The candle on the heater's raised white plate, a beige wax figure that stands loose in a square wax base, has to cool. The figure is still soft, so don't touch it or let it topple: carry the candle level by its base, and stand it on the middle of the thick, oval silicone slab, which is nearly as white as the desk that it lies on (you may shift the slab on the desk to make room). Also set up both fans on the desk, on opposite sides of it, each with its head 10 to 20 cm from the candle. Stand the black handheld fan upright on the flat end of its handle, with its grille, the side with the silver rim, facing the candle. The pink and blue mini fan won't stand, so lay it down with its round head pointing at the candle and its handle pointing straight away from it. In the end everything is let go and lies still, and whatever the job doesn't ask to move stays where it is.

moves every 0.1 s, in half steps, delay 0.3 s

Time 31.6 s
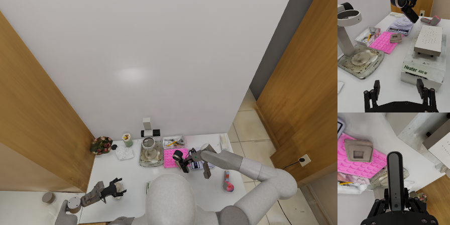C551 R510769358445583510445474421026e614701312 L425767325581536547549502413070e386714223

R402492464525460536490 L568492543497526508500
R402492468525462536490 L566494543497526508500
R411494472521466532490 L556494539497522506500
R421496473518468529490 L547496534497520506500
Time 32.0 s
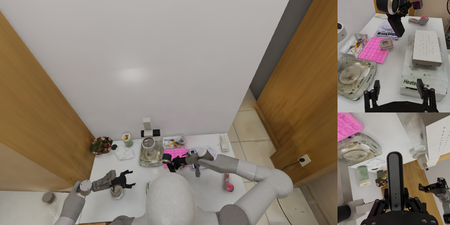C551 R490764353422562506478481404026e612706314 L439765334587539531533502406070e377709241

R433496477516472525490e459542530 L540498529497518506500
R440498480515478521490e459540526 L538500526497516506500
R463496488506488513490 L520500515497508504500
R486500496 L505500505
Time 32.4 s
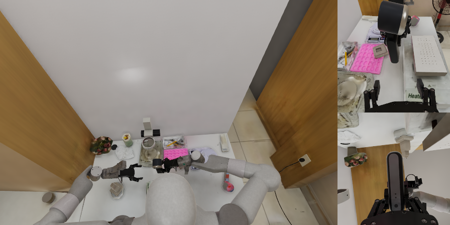C551 R473762348410542493505495400026e604712321 L450763342589543517518500402070e373699263

hold
hold
hold
hold
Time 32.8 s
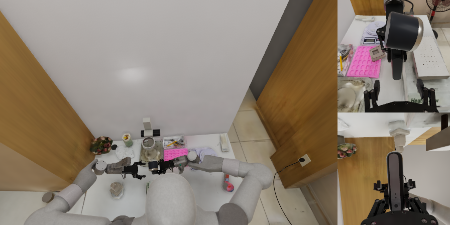C551 R467762346408536488513499401026e600716324 L454763344589545512513499401070e374695272

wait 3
L514508502500500500496
L530516505
L548522502500502500491
L557526501500502500493
L553524500500502500489
L547522499498504500492
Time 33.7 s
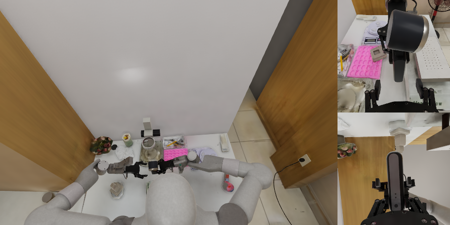C551 R467762346407536488513500401026e600716324 L457765346589545513514500401066e375694275

L537516498498502500487
L525514498500502500491
L513508496500502500460
L506502499500502500460
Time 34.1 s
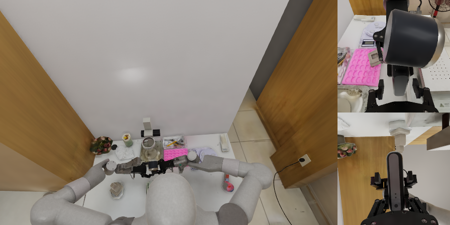C551 R467762346407536488513500401026e600716324 L467769347589545512514500401053e377693283

L502500500500500500471
L502500500500500500482
L502500500500500500482
L502500500500500500482
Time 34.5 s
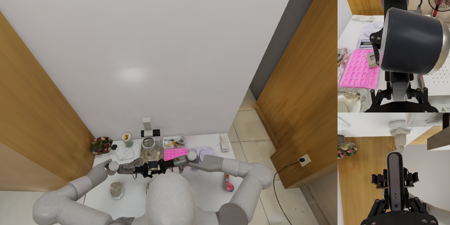C551 R467762346407536488513500401026e600716324 L469771347589545512513499401026e378693286

hold
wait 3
R500500498500500500533
R500500498500500500533
R500502500500500500527
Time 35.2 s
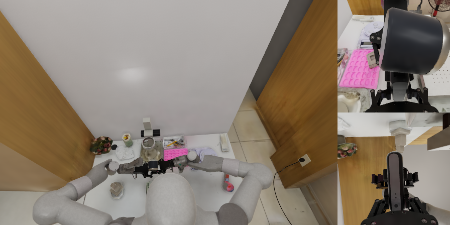C551 R467762346407536488513500401026e600716324 L469771347589545512513499401026e378693286

R502502502500500500508
hold
R502504502
hold
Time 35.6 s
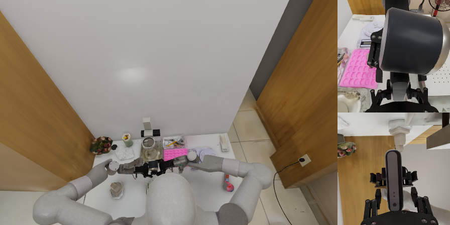C551 R467762346407535488513500401056e600716324 L469771347588545512514499401026e378693286

R514502502 L482498497
R528502502 L466498495
R543500507 L447500487502488502490
R551500508 L439502476502480502490
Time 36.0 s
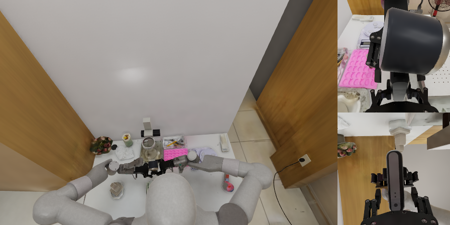C551 R467762346407535488513500401057e600716323 L469771346589545511513499401026e378694285

R565498514500502498506 L428502458500470498490
R572496516500502498506 L421504447500462498490
R572494518500502500508 L418506432500446498490
R566494517500502500505 L419504426503438496490
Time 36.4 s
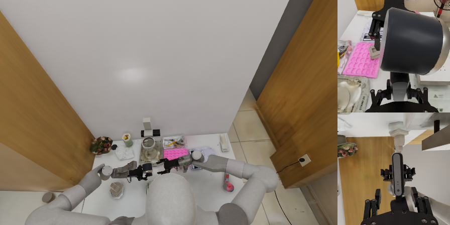C551 R476762347407535487513500401058e605715320 L458771342587546519521500402026e375698268

R560496520500502498507 L414506417503432496490e650558259
R554496519500502498505 L411514409498430498490
R532498513 L411514409498432498490
R513500506 L412518407498434500490e697478386
